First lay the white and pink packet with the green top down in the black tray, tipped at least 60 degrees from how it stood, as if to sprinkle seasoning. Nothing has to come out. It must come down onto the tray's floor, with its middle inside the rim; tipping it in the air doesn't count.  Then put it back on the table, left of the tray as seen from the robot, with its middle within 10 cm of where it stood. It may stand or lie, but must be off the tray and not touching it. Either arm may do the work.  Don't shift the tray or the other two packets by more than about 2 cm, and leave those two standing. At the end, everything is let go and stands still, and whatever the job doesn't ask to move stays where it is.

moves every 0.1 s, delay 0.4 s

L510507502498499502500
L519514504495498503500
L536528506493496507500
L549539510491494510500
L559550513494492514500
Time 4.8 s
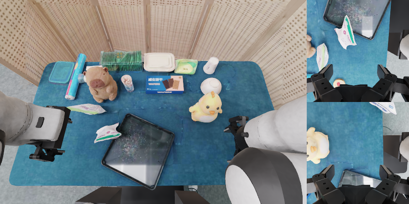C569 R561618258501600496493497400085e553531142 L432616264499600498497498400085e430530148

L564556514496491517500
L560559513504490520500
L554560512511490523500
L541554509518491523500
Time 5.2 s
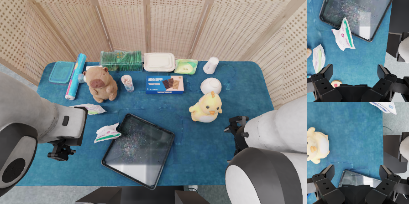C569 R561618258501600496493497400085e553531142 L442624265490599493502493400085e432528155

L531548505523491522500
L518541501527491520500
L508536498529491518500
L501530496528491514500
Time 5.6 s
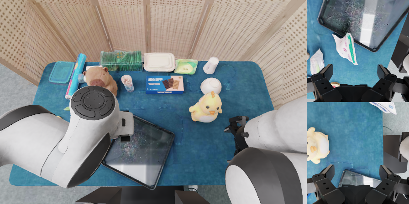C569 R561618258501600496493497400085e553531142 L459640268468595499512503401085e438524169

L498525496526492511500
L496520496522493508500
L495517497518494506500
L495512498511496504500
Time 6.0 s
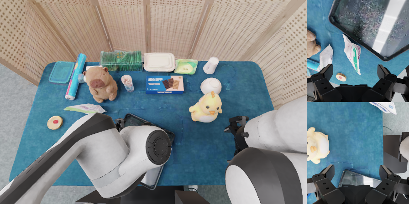C569 R561618258501600496493497400085e553531142 L464650267447582521516534407085e444524176

L494508498505497502500
L494505499502498501500
L494503500
L494503500
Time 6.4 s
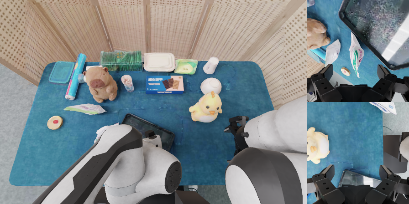C569 R561618258501600496493497400085e553531142 L464654267441573535517553417085e446524179

L495503499
L496503498
L497503498
L498502498
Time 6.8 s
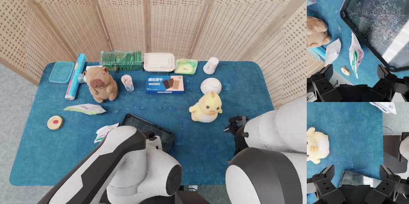C569 R561618258501600496493497400085e553531142 L464654267440572535518555418085e447524181

hold
hold
hold
hold
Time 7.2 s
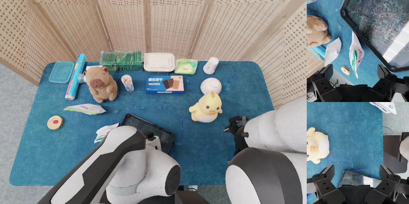C569 R561618258501600496493497400085e553531142 L463655266440572535518555418085e447524181

L491510506
L482522511
L473534515
L470544516498498498500
L475545513496498497500
L480542511496498496500
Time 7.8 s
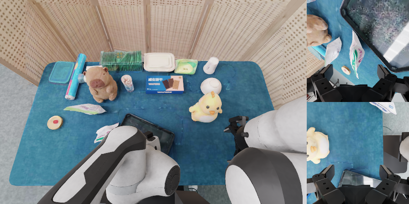C569 R561618258501600496493497400085e553531142 L461655267439570536517556419085e446524184

L488532509496498496500
L494522509498499497500
L499512508
L501506506
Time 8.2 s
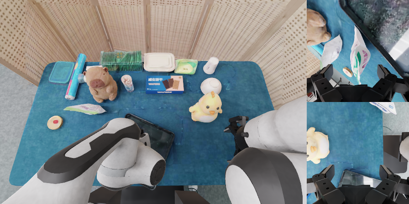C569 R561618258501600496493497400085e553531142 L450666272438569537516557419085e442525199

L502502505
L502500504
L502499503499499500460
L503498503499499500460
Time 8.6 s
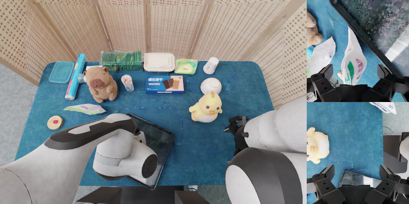C569 R561618258501600496493497400085e553531142 L448672273439571535518555419085e439527208

L502499502499499500460
L502499501499499500460
L501500500499499501460
L501500499499499501460
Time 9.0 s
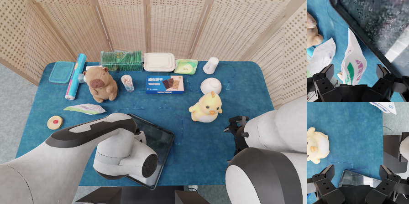C569 R561618258501600496493497400085e553531142 L449671274440571536518556419072e438527209

L501500499499499500460
L502501498499500500464
L502501499499500500465
L501501499499500500465
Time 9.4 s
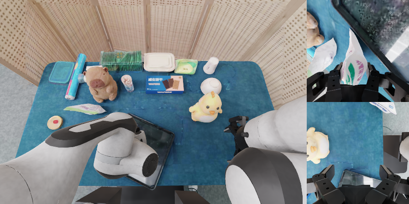C569 R561618258501600496493497400085e553531142 L449671274439571536518556419036e438527209

L501501499
hold
hold
hold
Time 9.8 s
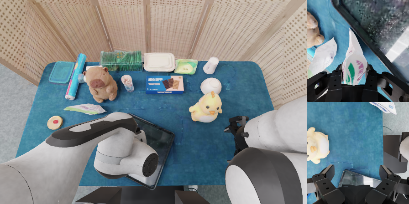C569 R561618258501600496493497400085e553531142 L449671274439571536518556419035e438527209

hold
L497491501
L493482502
L493464502498498497490
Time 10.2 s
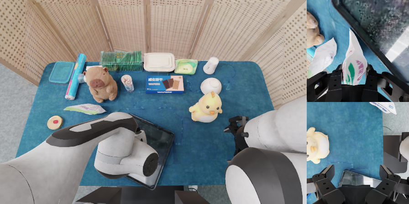C569 R561618258501600496493497400085e553531142 L449671274439571536518556419035e439527208

L494447503498496494490
L498441504498491486490
L501441503498488481490
L504450499498485477490
L505460496497483475490
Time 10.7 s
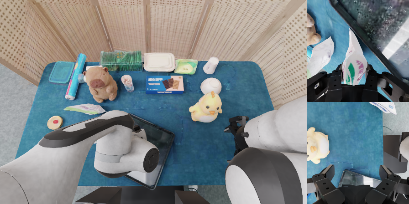C569 R561618258501600496493497400085e553531142 L450668273440576526525548416035e440526202

L506471493495482473490
L507478493494481473490
L507483492493481473490
L507485492492480474490
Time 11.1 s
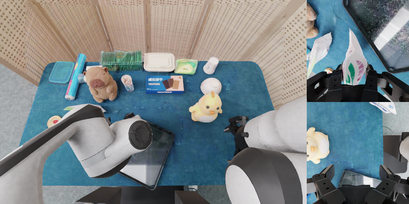C569 R561618258501600496493497400085e553531142 L453655273456589509549533419035e442523185

L508487492491480474490
L509488493491480473490
L509492493491479473490
L509496493491479473490
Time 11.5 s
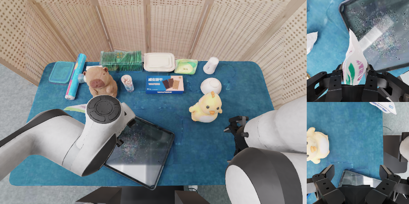C569 R561618258501600496493497400085e553531142 L457652270485599493572506431035e439523179

L509501492490479473490
L509507491489479473490
L509512489489479473490
L509515488489479473490
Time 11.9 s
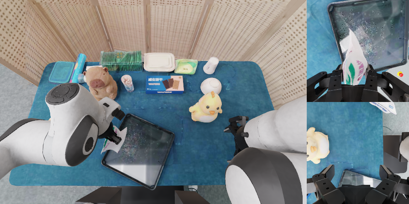C569 R561618258501600496493497400085e553531142 L461650267517597481583476450035e435523181

L509519487489479473490
L509521486489479473490
L508524487490480475490
L507526487491482477490
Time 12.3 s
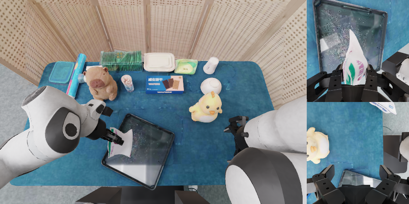C569 R561618258501600496493497400085e553531142 L466653264549584477580446474035e432523187

L503529491494487483490
L500531494496491489490
L497526498498495494490
L497519501500497497490
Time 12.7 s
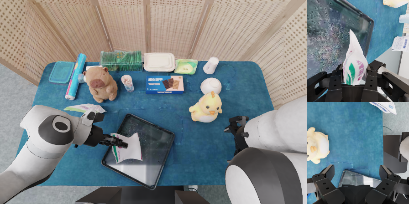C569 R561618258501600496493497400085e553531142 L470659260575564482565424497035e430524199

L496512505
L496508506
L495507506
L495507505
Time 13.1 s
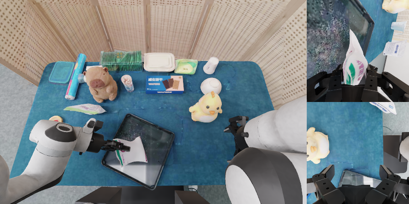C569 R561618258501600496493497400085e553531142 L471668257581556484558418505035e429527210

L494507504
L494508504
L494507504
L494506504
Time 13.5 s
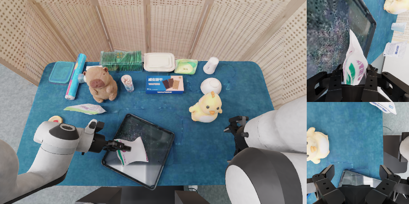C569 R561618258501600496493497400085e553531142 L472671257582555485556418506035e429529215

L493504504
L493502504
L493501504
L493501503
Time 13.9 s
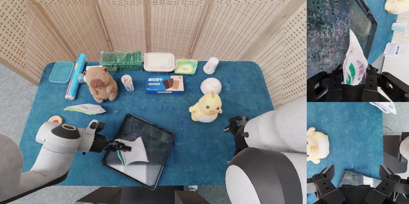C569 R561618258501600496493497400085e553531142 L472673257582555485556417506035e429530217

L493501503
L494501503
L496500502
L498500500
hold
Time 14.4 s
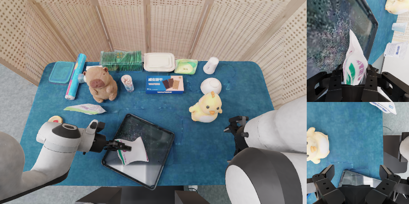C569 R561618258501600496493497400085e553531142 L472673258582555485556417505035e429530218

hold
hold
hold
hold
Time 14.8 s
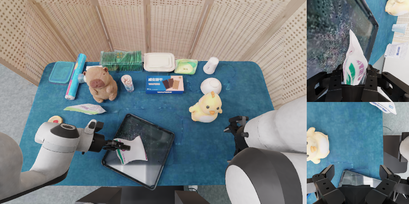C569 R561618258501600496493497400085e553531142 L470673258582555486556417505035e429530218

hold
L499502498
L499504498
L499506498
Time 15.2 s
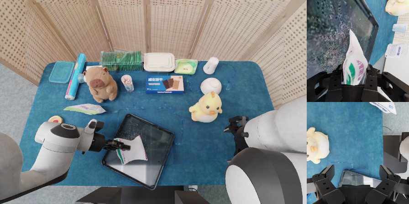C569 R561618258501600496493497400085e553531142 L470673259582556486557418504035e429530217

L499508498
L499510498
L499512498
L499512498
L499512498
L499512498
L499512498
L499512498
L499512498
L499512498
L499512498
L500495499
L500479500
L497463502501503505490
L494448503502505509490
L488446506504510517490
L484451507506514524490
L483460507507516530490
L483468507507517532490
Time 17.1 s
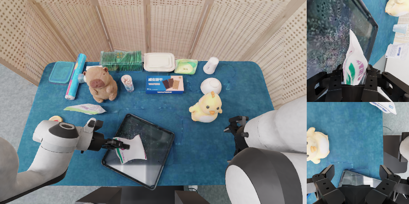C569 R561618258501600496493497400085e553531142 L469669260579559485560420502035e429528210

L484474508507517532490
L484479509506518532490
L483483511506518532490
L482486512506517533490
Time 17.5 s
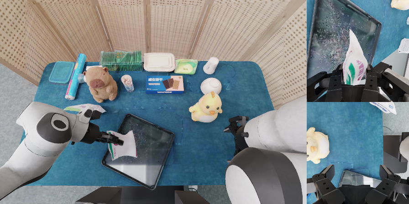C569 R561618258501600496493497400085e553531142 L462657264557580480579440487035e431523193

L481490512506517533490
L480493512505517533490
L478497511505517533490
L476500512506516533490
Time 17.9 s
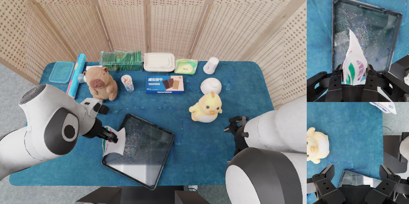C569 R561618258501600496493497400085e553531142 L456652268523595480590471467035e434522183

L475505513506516533490
L475509514506516533490
L475515514505516533490
L475520514505516533490
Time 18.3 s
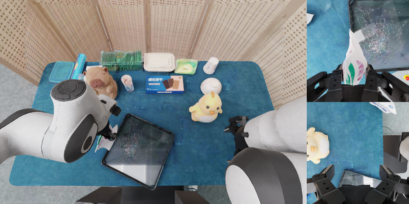C569 R561618258501600496493497400085e553531142 L451650271486598487586505449035e437523182

L476525512504514530490
L476529510503512528490
L480532508502507521490
L485534507501504515490
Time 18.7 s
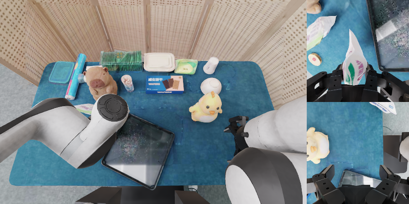C569 R561618258501600496493497400085e553531142 L444652274453588502568537436035e439523186

L489528507500500510490
L491521508499499507490
L493514510499498506490
L493510511500498505490
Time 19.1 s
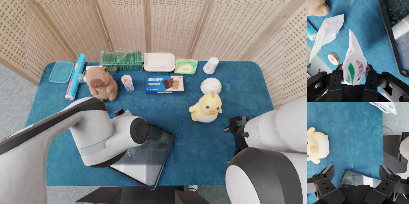C569 R561618258501600496493497400085e553531142 L440661275436576513549553431035e439524198

L492508510500498505490
L491507509500498505490
L490507508500498505490
L490507508500498505490
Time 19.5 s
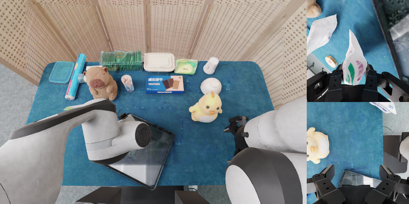C569 R561618258501600496493497400085e553531142 L440667275435575512548553430035e439526206

L490506508500498505490
L490505508500498505490
L491504507500498505490
L491503507500498505490
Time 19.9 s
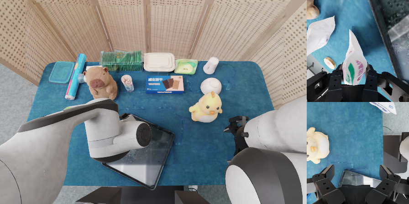C569 R561618258501600496493497400085e553531142 L440670275435575512548553430035e438527209

L491503507500498504490
L491503507500498504490
L491503506500499504490
L492503506500499504490
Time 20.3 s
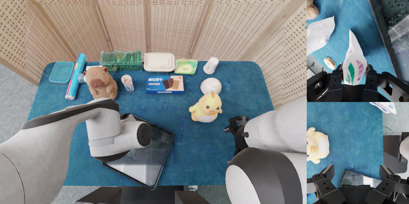C569 R561618258501600496493497400085e553531142 L440670275435575512548553430035e438528211

L495502504
L499501502
hold
L502499499
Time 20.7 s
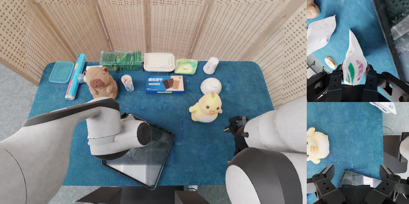C569 R561618258501600496493497400085e553531142 L438670277433573512547555431035e438528212

L502499499
L501499499
hold
hold
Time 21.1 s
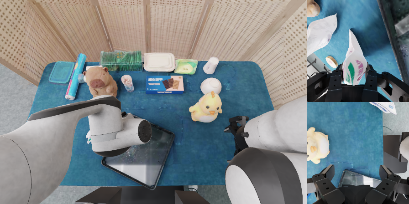C569 R561618258501600496493497400085e553531142 L437671277431572511547555431035e437529215

hold
hold
L500499499500500499540
L500498499500500499540
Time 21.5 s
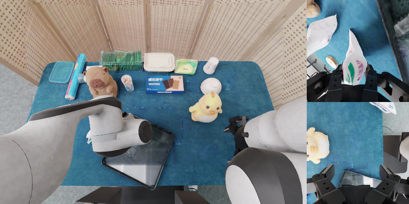C569 R561618258501600496493497400085e553531142 L438671277431572511547555431035e437529215

L501498499500500499540
L501498499500500499533
L503495498500500499524
L505493498500500499514
L512485497500500499505
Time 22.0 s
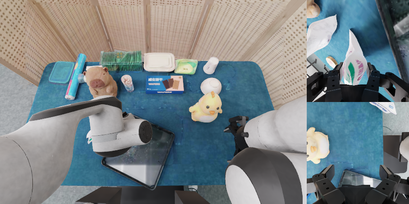C569 R561618258501600496493497400085e553531142 L438671277431572511547555431053e438529215

L519478495
L526468494
L529459494
L523452495
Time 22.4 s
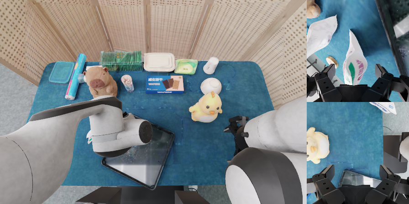C569 R561618258501600496493497400085e553531142 L438670277432572512547556431076e438529213

L517448495
L508454495
L502461495
L499474495498500502500
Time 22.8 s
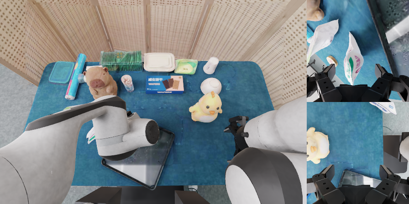C569 R561618258501600496493497400085e553531142 L446664276433573512548555432076e440527208

L498485494497500502500
L498493493496500501500
L499497492496500501500
L499498493496500501500
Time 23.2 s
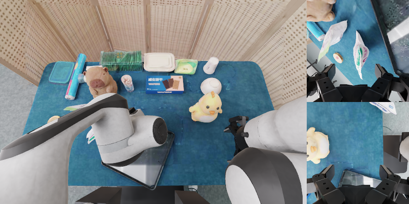C569 R561618258501600496493497400085e553531142 L449652277433573514548557433076e441524197

L499497493496500501500
L499497494
L499497497
L499497499
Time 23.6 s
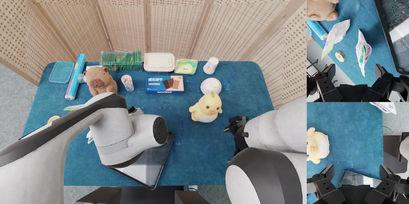C569 R561618258501600496493497400085e553531142 L449651277432572513547557432076e442524195

L499498501
hold
hold
hold
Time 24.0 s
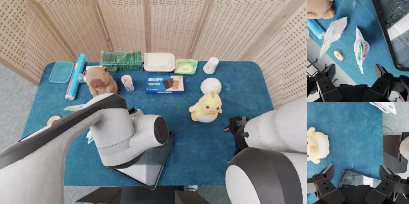C569 R561618258501600496493497400085e553531142 L449650275432572511547555431076e442524195

hold
hold
hold
hold
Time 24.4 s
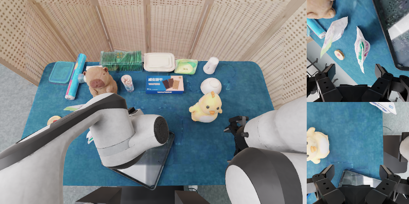C569 R561618258501600496493497400085e553531142 L449650275432572511547555431076e442524194

hold
hold
hold
hold
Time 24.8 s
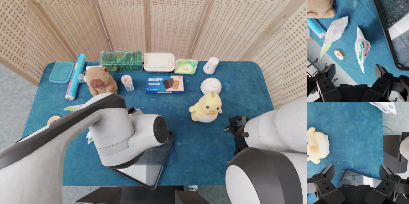C569 R561618258501600496493497400085e553531142 L449650275432572511547555431076e442524194

hold
hold
hold
hold
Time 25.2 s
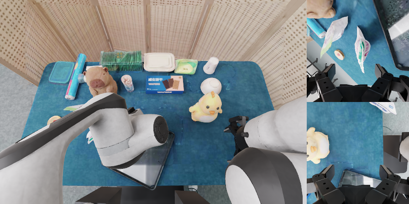C569 R561618258501600496493497400085e553531142 L449650275432572511547555431076e442524194

hold
hold
hold
hold
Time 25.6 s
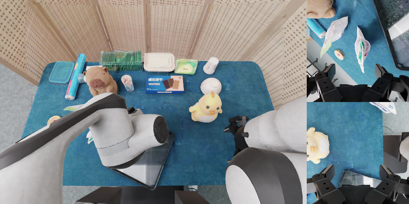C569 R561618258501600496493497400085e553531142 L449650275432572511547555431076e442524194

done
